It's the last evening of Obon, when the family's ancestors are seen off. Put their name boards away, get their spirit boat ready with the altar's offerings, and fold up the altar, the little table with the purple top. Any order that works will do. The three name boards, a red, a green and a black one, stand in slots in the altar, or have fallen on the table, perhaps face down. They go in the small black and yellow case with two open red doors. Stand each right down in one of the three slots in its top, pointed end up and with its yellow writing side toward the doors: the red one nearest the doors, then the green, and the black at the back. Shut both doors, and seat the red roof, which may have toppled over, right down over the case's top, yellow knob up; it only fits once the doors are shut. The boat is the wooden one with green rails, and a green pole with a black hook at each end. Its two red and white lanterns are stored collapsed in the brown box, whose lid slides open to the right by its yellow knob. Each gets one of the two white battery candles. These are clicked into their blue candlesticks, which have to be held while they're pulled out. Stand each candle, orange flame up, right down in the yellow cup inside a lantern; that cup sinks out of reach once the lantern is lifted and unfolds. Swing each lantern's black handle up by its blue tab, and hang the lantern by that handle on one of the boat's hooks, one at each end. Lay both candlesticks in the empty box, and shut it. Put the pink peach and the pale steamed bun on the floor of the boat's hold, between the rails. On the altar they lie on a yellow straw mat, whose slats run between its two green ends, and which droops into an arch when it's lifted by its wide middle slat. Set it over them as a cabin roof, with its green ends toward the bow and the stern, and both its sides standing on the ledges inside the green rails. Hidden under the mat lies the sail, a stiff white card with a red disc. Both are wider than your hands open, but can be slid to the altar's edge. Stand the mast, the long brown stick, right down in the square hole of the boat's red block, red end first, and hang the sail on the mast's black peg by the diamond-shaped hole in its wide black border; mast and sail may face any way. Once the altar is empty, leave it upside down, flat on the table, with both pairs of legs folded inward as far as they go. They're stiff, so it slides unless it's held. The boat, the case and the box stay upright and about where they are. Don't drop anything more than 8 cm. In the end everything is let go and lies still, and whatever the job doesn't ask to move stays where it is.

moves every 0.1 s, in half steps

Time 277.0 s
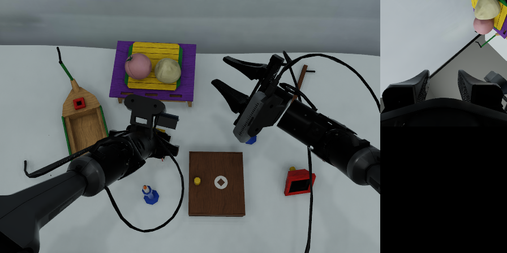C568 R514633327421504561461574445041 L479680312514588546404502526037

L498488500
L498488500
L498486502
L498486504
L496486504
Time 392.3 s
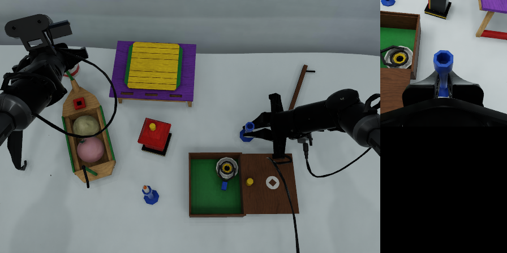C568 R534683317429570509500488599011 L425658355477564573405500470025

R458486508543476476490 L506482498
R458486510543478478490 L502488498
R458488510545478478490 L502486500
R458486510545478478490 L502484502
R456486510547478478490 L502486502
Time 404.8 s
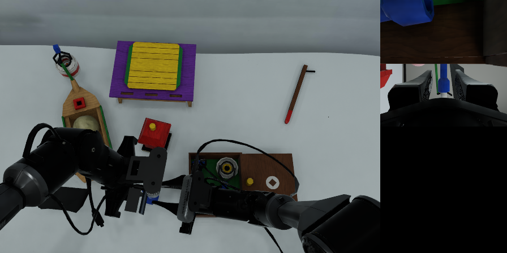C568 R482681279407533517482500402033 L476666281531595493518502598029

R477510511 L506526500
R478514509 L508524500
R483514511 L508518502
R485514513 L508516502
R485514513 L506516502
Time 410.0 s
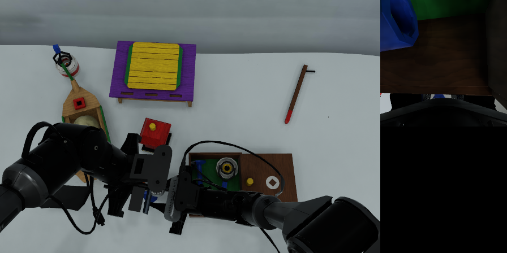C568 R477685279409538516482498402030 L479662281531595493518501598010

R487464511506498510500
R490478504504498508500
R496490502
hold
hold
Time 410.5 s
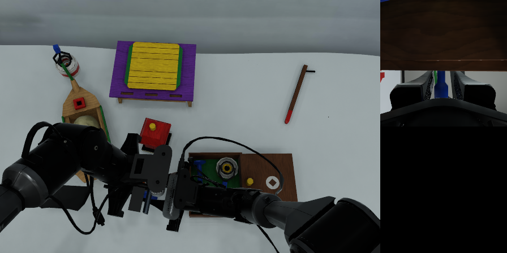C568 R476681281407534516483500402030 L479662281531595493518501598010

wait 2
R526488501502502500500
R552474499502502502500
R556470497
R558458501506502506500
R556446501510502505500
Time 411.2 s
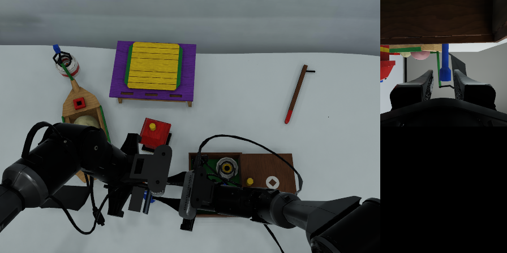C568 R484675281407531518481502402030 L479662281531595493518501598010

R548448502510502505500
R542440508512504505500
R539434512512506505500
R537430514514506505500
R537426516516508505500
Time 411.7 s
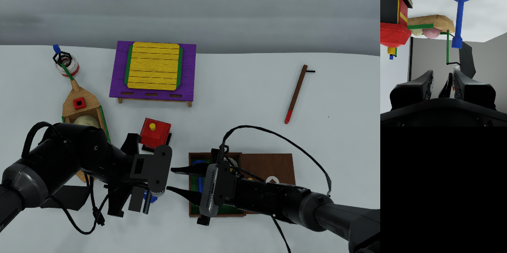C568 R492661284406525524478510403030 L479662281531595493518501598010

R537426516516508505500
R535428516514508505500
R535428514514510505500
R537426512514510505500
R539424512516512505500
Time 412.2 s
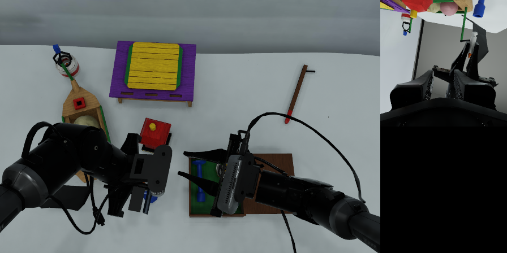C568 R498645287407517532472522407030 L479662281531595493518501598010

R529452511510508503500
R528454509510508503500
R532446508510510503500
R539430510514512505500
R541424510516514505500
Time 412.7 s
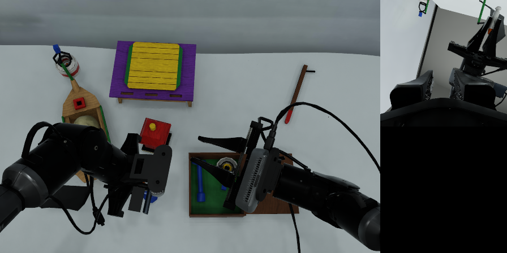C568 R504631289408509539465531411030 L479662281531595493518501598010

R543426510516514505500
R542428508514514505500
R545430510514516505500 L510502505498492502491
R544430508514516505500 L521504511498484504491
R544432508514516505500 L529504519498476504491
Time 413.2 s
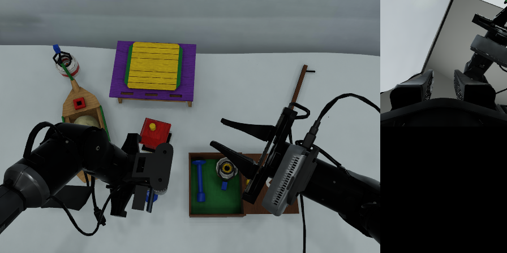C568 R511613290411498546458542420030 L480662281531595493513503599010

R546430508514518505500 L539508524498474506491
R546430508514520505500 L544510530500470506491
R548428508514520507500 L548512532500468508491
R550428507514520507500 L554512535502462508491
R550428507514520507500 L560514539502458508491
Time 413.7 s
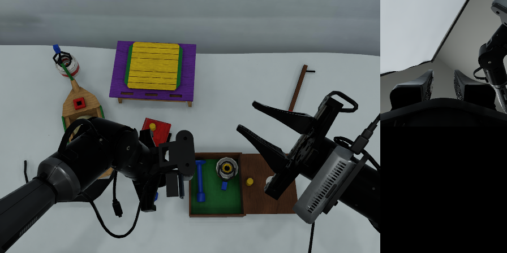C568 R518599290416488552449550430030 L487663284528596496494506600010

R538448508508516506500 L548512534502468504491
R524472509502512504500 L552512533504464504491
R515492511496508504500 L558514533504460504491
R511500513496506502500 L568516537506452506491
R509502512496506502500 L570516537506450504491
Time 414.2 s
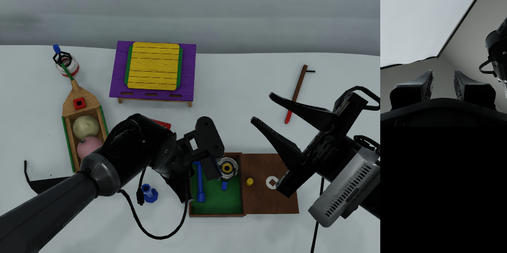C568 R522592289418483555445553435030 L497666288524597502466506594010

R509502512496506502500 L568516535508450504491
R509502512496506502500 L568516535508450502491
R506504510496504500500 L568518533510448499491
R504504508 L566518531510448499491
R502502504 L563520527512450497491
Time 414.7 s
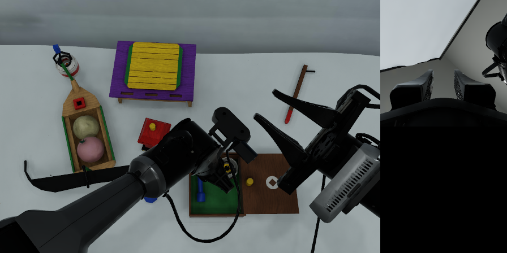C568 R523592291420484557443551435030 L511670293517598513432502573010

L561520527512450495491
L559526525512452491491
L555528525511458489491
L545524524511468489491
L535524520512482491491
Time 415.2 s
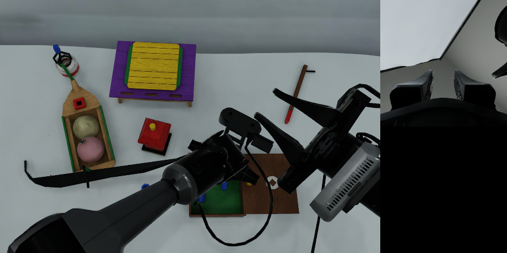C568 R523592291420484557443551435030 L518675295514597521414501551010

L527524519510490494491
L523522515508496494491
L521520513508498494491
L521518513508500496491
L519518511508500496491
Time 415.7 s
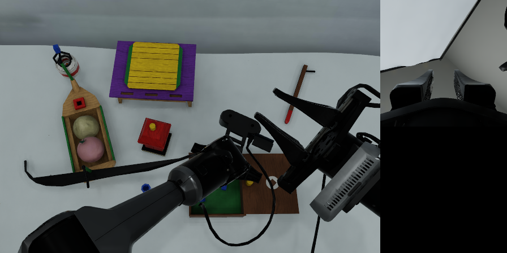C568 R523592291420484557443551435030 L521680297515596525411502545010

L516520509506500498491
L516520509506500496491
L514514507506502496491
L514508507506502496491
L510504505506504498491
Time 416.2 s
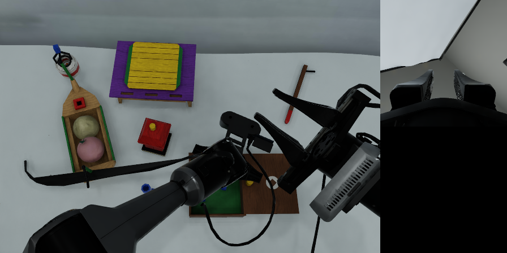C568 R523592291420484557443551435030 L521682297516595525410503544010

L508504506
L508506506
L508504506
L508504504
L506504502
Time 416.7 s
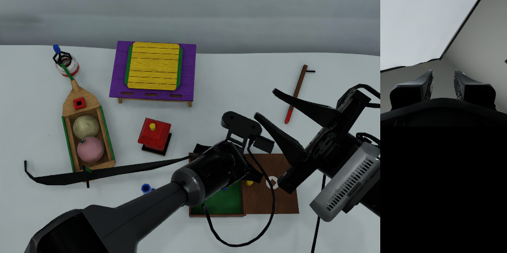C568 R523592291420484557443551435030 L522683298517595527411503546010

L504502500
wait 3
L500504502
L498510502
L498512502
L498514500
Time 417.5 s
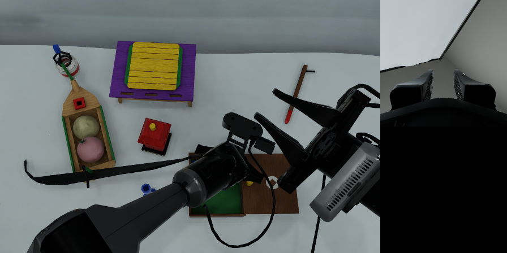C568 R523592291420484557443551435030 L523684298517595527411503546010

L496518500
L496516500
L496518498
L494518498
L494516498
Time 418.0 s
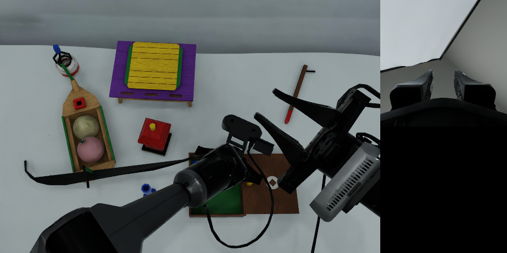C568 R523592291420484557443551435030 L523686298518595528411503546010

L496518500
L496518500
L496516500
L498516500
L498518502
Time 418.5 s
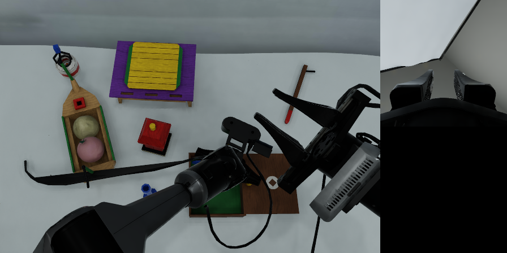C568 R523592291420484557443551435030 L523689298517595527411503546010

L498514502
L498508502
hold
hold
hold
L498500502500498500514
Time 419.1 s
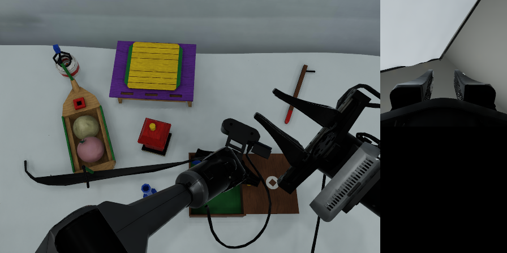C568 R523592291420484557443551435030 L523691298517595527411503546010

L498500502500498502511
L498500502500498502508
hold
hold
hold
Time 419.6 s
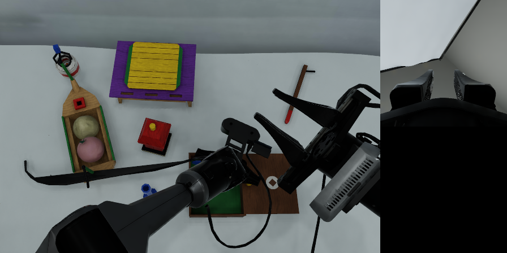C568 R523592291420484557443551435030 L523691298517595528411502545020

hold
R500470502508500504500 L494470490
R500438504518500505500 L489440485
R500412504524500505500 L489424471498492500500
R500400500528498507500 L488420457498484498500
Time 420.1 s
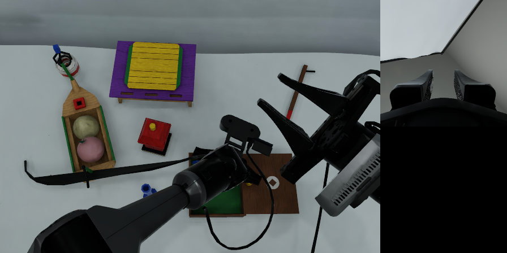C568 R523584292420477556443556440030 L521683297515595528410502543020

R502430498520498505500 L491442440494472500506
R502462494510498503500 L491464434492466502506
R500486494 L491482450494474502500
R500492492 L494492454494474502500
R500492492 L494496460496474502500
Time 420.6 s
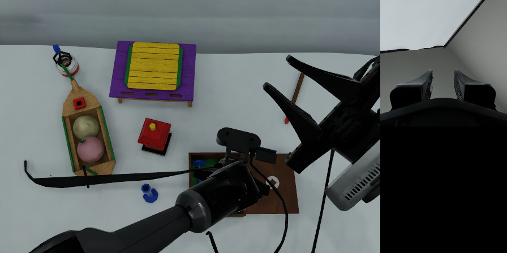C568 R523578293420473554442558443030 L521677288510596527404502527025

R500492492 L496496462496476502500
R500492494 L495502474498484502500
R500494494 L495508486498490502500
R500494496 L494512494
R500496498 L494518496
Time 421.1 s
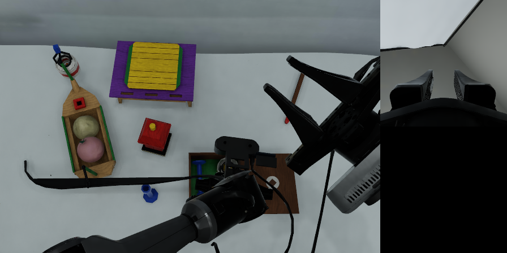C568 R523577292420472553442558443030 L521678284506596527401502515025

L496522498500498502500
L496526498498498500500
L498520498
L498514498
L498510496
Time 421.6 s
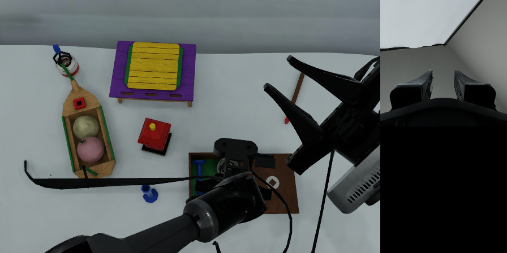C568 R523577292420472553442558443030 L521680284505596527401502514025

L496508496
L496508496
L498506498
hold
hold
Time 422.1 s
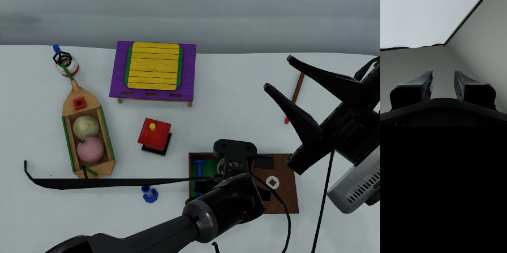C568 R523577292420472553442558443030 L521681283506596527401502514025

hold
hold
L502514506502498500500
L507526516
L507538518
L505538520
